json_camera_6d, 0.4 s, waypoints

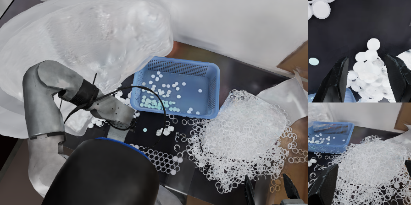R 263 179 545, -2 -81 58, 100 -1 2, 82. L -97 74 747, -10 24 96, -95 -31 -2, 42. Camera 753, 0 -33 -94
{"right": {"position": [0.263, 0.179, 0.545], "rotation": [0.008, -0.581, -0.814, 1.000, -0.012, 0.018], "gripper": 0.082}, "left": {"position": [-0.097, 0.074, 0.747], "rotation": [-0.294, 0.919, -0.263, -0.951, -0.309, -0.016], "gripper": 0.042}}

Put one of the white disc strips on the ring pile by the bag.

{"right": {"position": [0.263, 0.178, 0.545], "rotation": [0.007, -0.580, -0.814, 1.000, -0.012, 0.018], "gripper": 0.082}, "left": {"position": [-0.098, 0.074, 0.752], "rotation": [-0.295, 0.920, -0.260, -0.950, -0.311, -0.022], "gripper": 0.035}}
